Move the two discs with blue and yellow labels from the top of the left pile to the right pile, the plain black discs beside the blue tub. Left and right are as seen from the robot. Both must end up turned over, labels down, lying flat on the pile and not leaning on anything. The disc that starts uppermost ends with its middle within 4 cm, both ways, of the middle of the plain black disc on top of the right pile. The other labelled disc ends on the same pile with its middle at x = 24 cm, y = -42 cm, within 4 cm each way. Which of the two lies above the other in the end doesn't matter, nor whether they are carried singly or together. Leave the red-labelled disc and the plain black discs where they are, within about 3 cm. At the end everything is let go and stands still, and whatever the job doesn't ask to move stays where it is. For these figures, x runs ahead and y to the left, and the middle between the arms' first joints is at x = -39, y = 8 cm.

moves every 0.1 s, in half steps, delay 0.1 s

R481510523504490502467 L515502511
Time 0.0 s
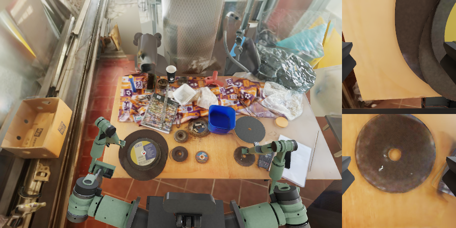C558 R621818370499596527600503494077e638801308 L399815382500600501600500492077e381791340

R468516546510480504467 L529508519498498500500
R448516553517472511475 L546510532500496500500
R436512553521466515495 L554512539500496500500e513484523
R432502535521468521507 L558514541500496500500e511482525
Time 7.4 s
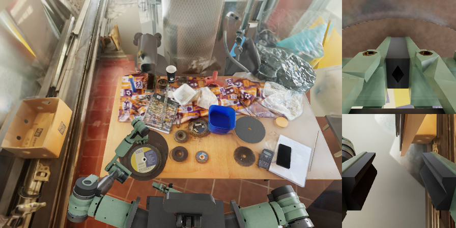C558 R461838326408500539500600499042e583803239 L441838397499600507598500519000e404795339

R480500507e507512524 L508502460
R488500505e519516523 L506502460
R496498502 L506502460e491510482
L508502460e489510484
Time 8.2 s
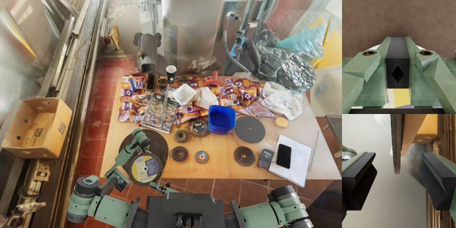C558 R458838327408500539500600499042e585805243 L444838381499600507598499519000e404800330

L505500470
L503502484e490500498
Re514508509 L502502494e488498505
Re512506509
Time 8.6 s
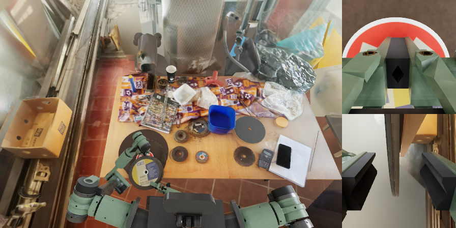C558 R458838326408500539499600499042e586806244 L445838377499600506598499518000e404801328

hold
hold
hold
R500500500500500500460 L498496508500500500540
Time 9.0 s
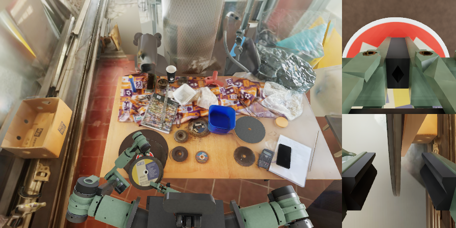C558 R458838326408500539500600499042e587806245 L445838377499600506598499518000e403800330

R500500500500500500460 L497492518500500500540
R500498500500500500469 L492474536500498500540
R500500500500500500489e517508511 L490454549500498500540
R500500500498500500495e519508515 L491438557500500500536
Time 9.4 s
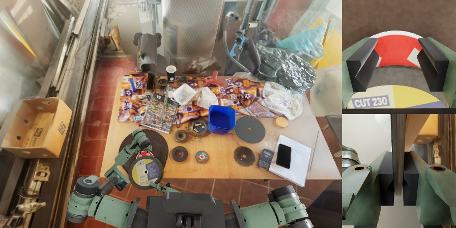C558 R458837326408500539500600500006e588807245 L444833383499600506598500519049e404797335

R500500500498500500495 L491430561500500500525
R500500498500500500495 L492440550502500500511e499456558
L496454536e494464544
L497476518
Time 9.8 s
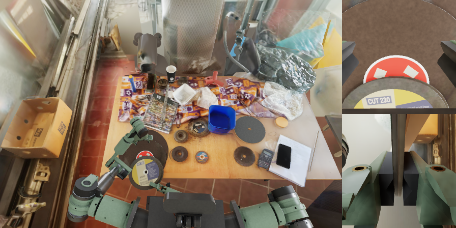C558 R458837327408500539500600500006e589808246 L442822393499600506598500519074e405790345

Re511506512 L500492506
Re510504510
hold
hold
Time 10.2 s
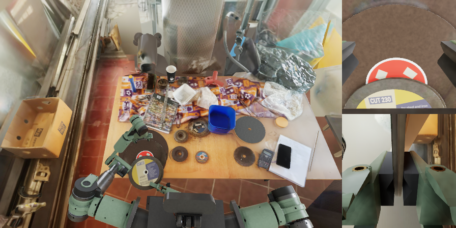C558 R458837326408500539500600500006e591808247 L442820394499600506598500518074e405788347

hold
R502478504
R504458506504500500495
R529424517522506499495
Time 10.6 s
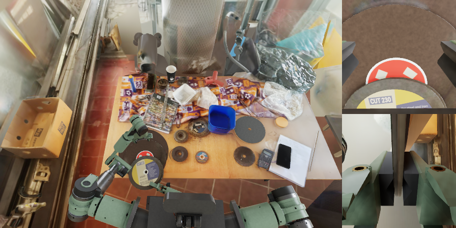C558 R459835327408501539500600499006e593808246 L442820394499600506598500519074e405788347

R549398528536512496495
R566402533546516492495
R576420534550520490495
R580434534547522486495
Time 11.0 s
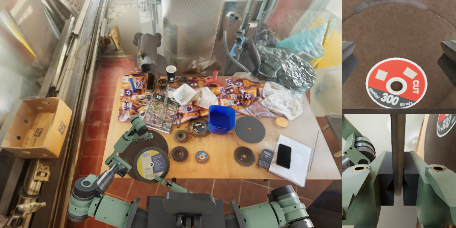C558 R472815335413492548507595529006e598807239 L442820394499600506598500519074e405788347

R582444532545522484495e516484459
R584452532545522480495e516484461
R584456532543522478495
R584460530543524476495
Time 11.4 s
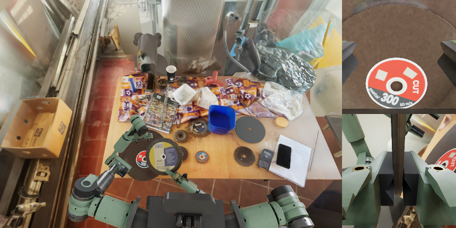C558 R490806342420487559528579555006e601803230 L442820394499600506598500519074e405788347

R586464530541524476495
R586466530537524474495
R588470530537526470495
R590472530535526468495
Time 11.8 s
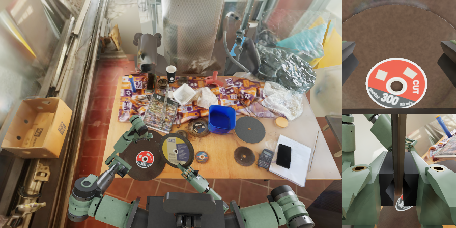C558 R509799349429484568553552567006e601798222 L442820394499600506598500519074e405788347

R592474530533526468495e511484475
R592476530532526464495e513486479
R594478530528524465495
R593482528526524463495
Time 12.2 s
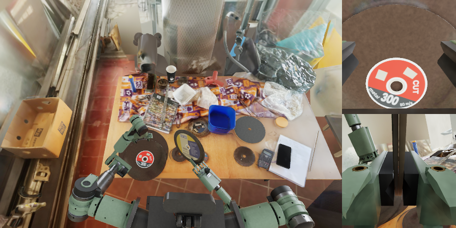C558 R528795355438485577575520564006e601794217 L442820394499600506598500519074e405788347

R596482530526526461495
R598484529524526461495
R598486529522526461495
R600488529520526459495
